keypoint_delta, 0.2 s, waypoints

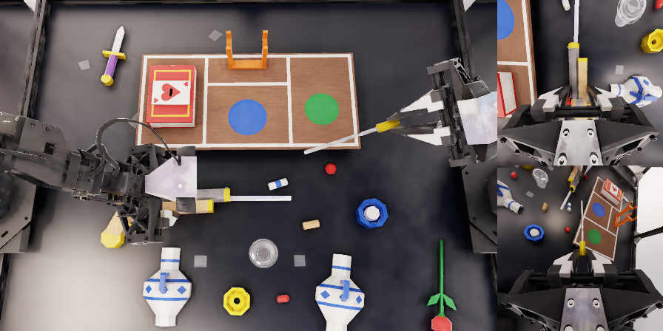R 233 589 236, -76 65 4, -30 -40 87, 13. L -133 676 127, 34 94 1, 5 0 -100, 39. Camera 693, -1 96 27, 100 1 0

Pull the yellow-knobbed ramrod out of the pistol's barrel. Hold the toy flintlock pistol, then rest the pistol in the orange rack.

R469469464478473526487477501 L500500500500500514501500487
